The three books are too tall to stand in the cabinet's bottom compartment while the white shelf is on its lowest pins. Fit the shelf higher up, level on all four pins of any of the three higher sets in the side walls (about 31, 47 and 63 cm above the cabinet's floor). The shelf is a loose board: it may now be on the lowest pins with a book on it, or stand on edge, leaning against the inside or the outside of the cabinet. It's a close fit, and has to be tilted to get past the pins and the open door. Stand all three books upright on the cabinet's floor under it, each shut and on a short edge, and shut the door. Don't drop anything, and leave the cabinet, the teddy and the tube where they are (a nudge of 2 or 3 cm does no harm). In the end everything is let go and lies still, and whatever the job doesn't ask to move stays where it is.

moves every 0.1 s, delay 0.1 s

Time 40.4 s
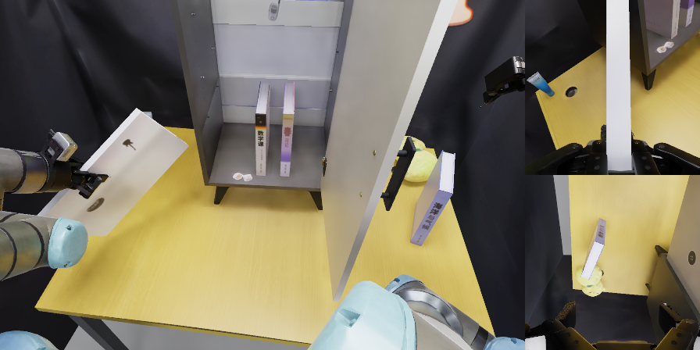C546 R605583378500587549400501498087 L403647387525573564574528439017

L500498497500501500490
L499497497
L499498498
L500497498500500500490
L500497498
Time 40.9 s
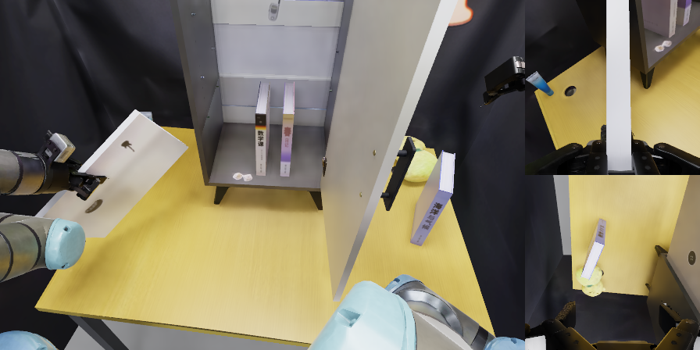C546 R605583378500587549400501498087 L403647386525573563574528438017

L500497498499501501490
L499497498
L500496498
L500497499
hold
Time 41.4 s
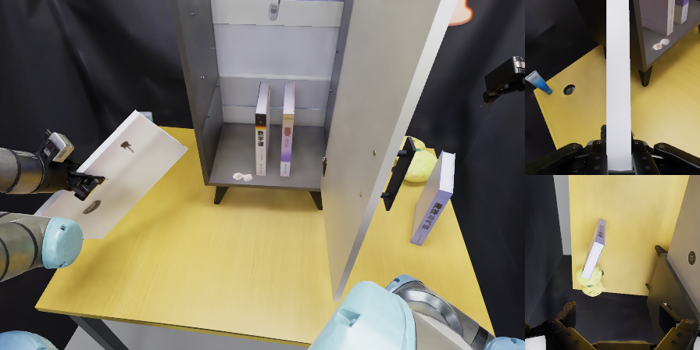C546 R605583378500587549400501498087 L403646385525574562573528437017

hold
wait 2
L500497494499501501490
L500495489498502502490
L499493484497502503490
L499493485497502503490
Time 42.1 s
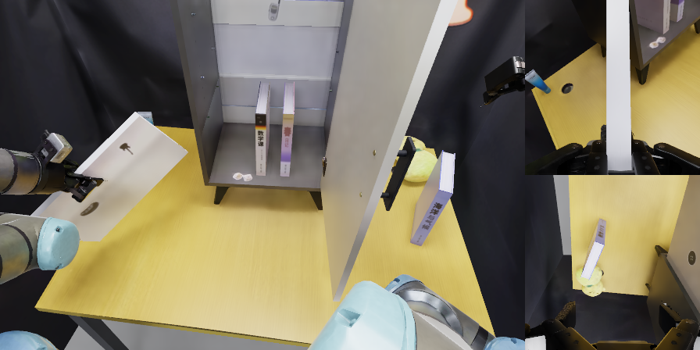C546 R605583378500587549400501498087 L403645382525576560571528435017

L499493485497502504490
L499493486497502504490
L499493486497502504490
L499492485497501503490
L499495490
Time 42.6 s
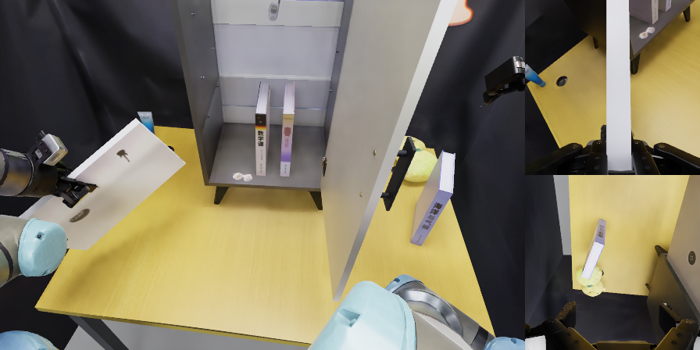C546 R605583378500587549400501498087 L402642374522580555568528432017

L502493493499501501490
L505492494500502500490
L508488491500503500490
L508488490500503500490
L508488490499503501490
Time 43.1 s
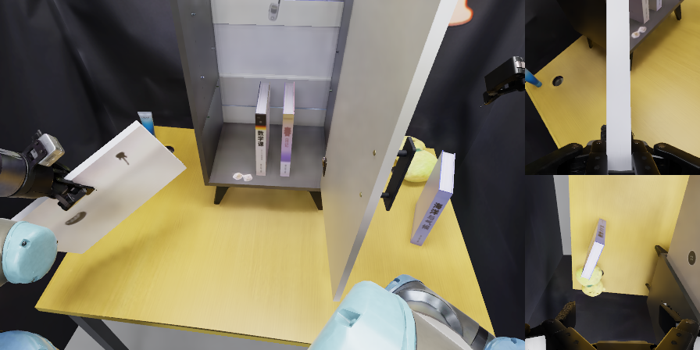C546 R605583378500587549400501498087 L405638371524581554565528430017

L507488490500503501490
L507488491500503501490
L507489491
L509489495500503500490
L511489497
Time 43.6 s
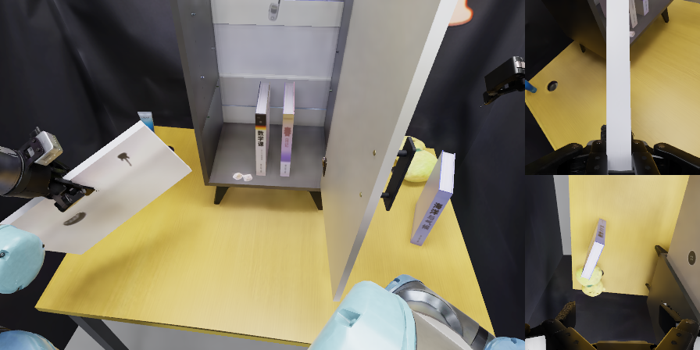C546 R605583378500587549400501498087 L408634366525582552562528427017

L513488500500503499490
L513488499
L512488499501502499490
L513489499
L512488499501502500490
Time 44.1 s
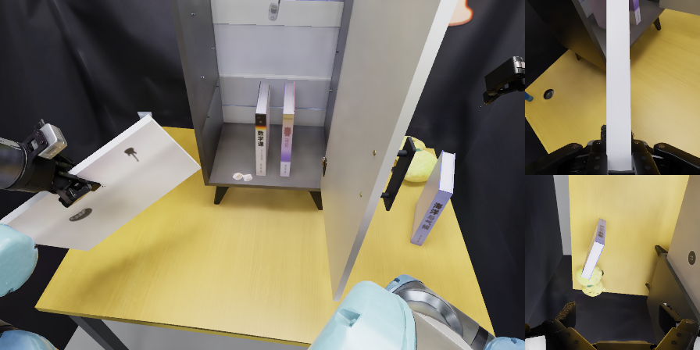C546 R605583378500587549400501498087 L414629366528581552560528425017

L512488500501502500490
L512488500501503500490
L513489502
L513489503501502499490
L513489504
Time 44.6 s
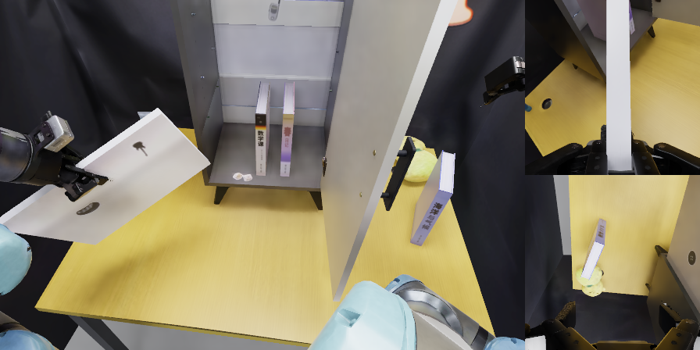C546 R605583378500587549400501498087 L420624367530580552557528423017

L512489503502501499490
L513489503
L513490503501501499490
L513489503501502499490
L508493502
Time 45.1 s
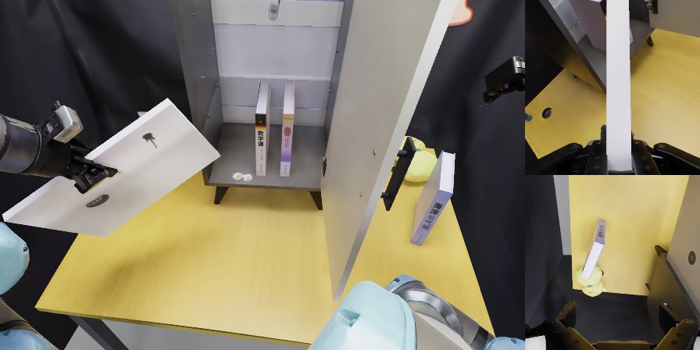C546 R605583378500587549400501498087 L426619368532579553556529422017

L509493503
L509492504501500499490
L513489504
L513489504502501499490
L514489504
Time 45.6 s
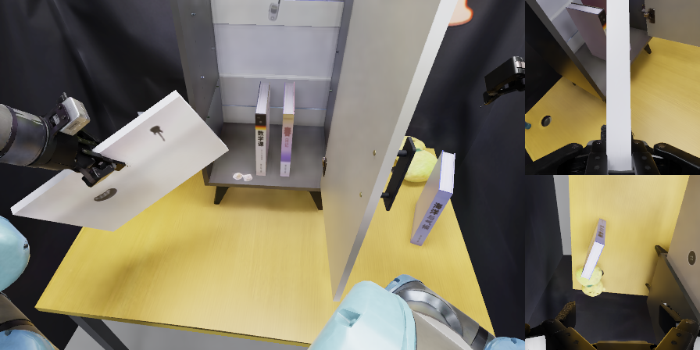C546 R605583378500587549400501498087 L430616369534578553556529422017

L513490504
L513489504502500499490
L513490504
L508493503
L508494503501501500490
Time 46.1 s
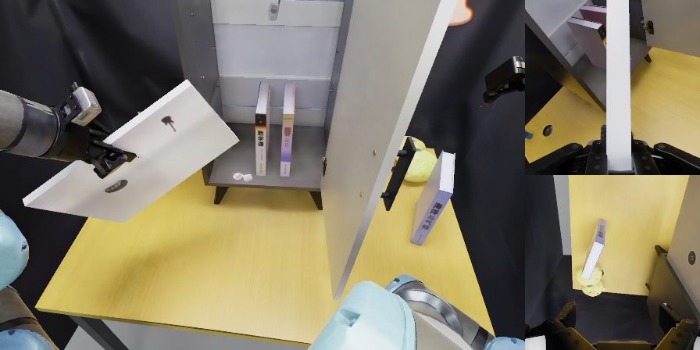C546 R605583378500587549400501498087 L436612371535576555555531422017

L509493503
L514490505502501499490
L513489505
L513490505502500499490
L513489504
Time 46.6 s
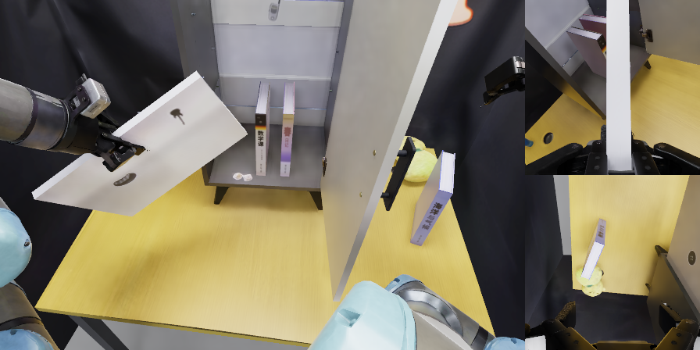C546 R605583378500587549400501498087 L441608373536574556555532423017

L513491504502500499490
L513490505
L508494504
L508493504502500500490
L509493503
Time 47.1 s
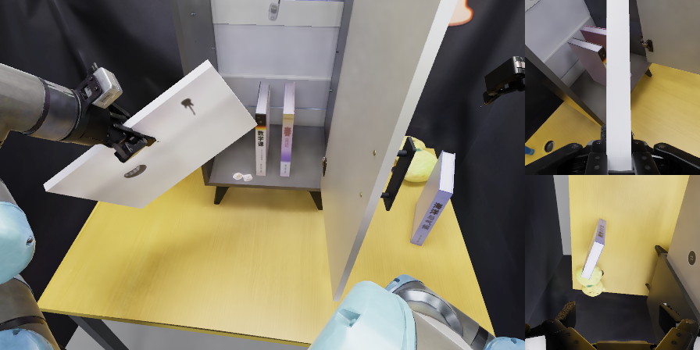C546 R605583378500587549400501498087 L446605375537573557555533423017

L514489504503500499490
L513489505
L513490505502500499490
L513490506
L514490505502500500490
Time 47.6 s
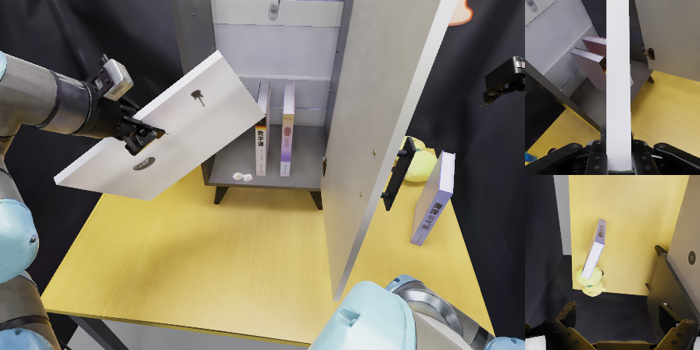C546 R605583378500587549400501498087 L452601377538571560555534424017

L513489505502500500490
L508493503
L508493504502500499490
L510492504
L514490505503500499490
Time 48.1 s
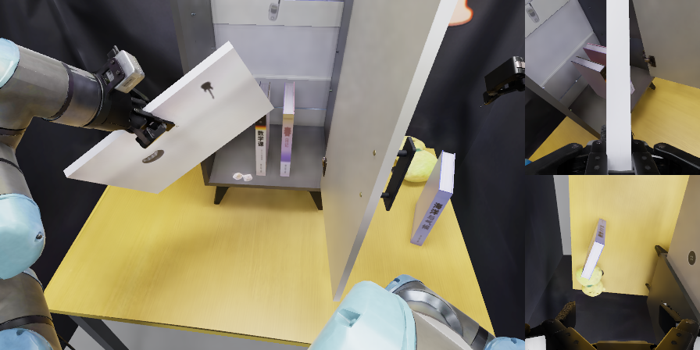C546 R605583378500587549400501498087 L457598378539569561555536425017

L513490506
L513491506502499499490
L513490506502499500490
L514489505
L513489505503500500490
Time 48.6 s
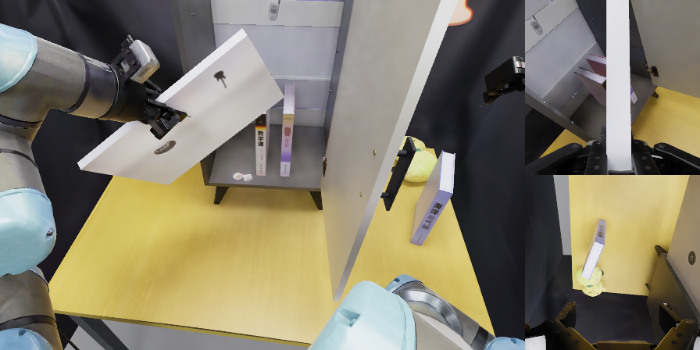C546 R605583378500587549400501498087 L463594381539567564555538426017

L508493503
L503497502
hold
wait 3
L505496502
L509493504502499499490
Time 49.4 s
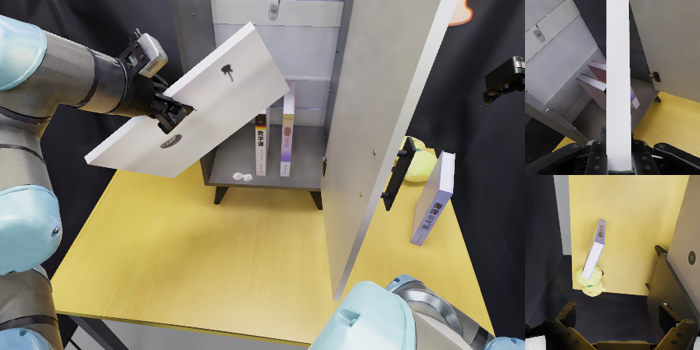C546 R605583378500587549400501498087 L465591382539566565556539427017

L513490505
L513490505503499499490
L513490505
L513490505503499499490
L513490505
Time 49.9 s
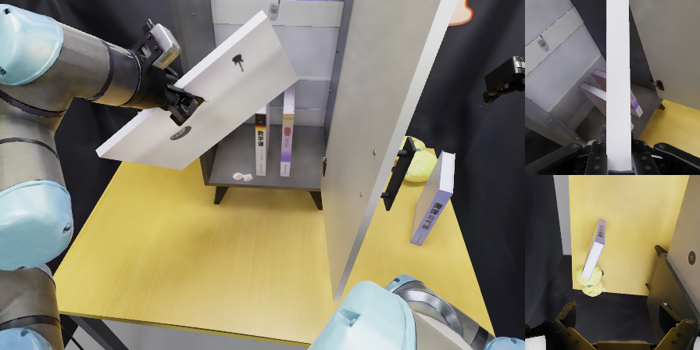C546 R605583378500587549400501498087 L471587384539563567557541429017

L510493503502500499490
L510492504502500500490
L510492505503499500490
L513491506503499500490
L513491506503499499490
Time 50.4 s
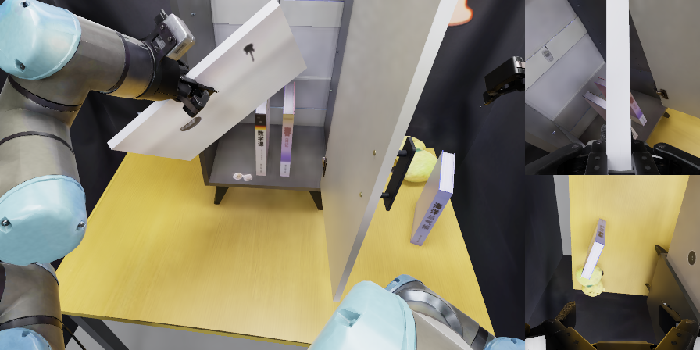C546 R605583378500587549400501498087 L476584387538560570558544431017

L513490506
L513490507503499500490
L513490507503499500490
L510493505
L509493505502499500490
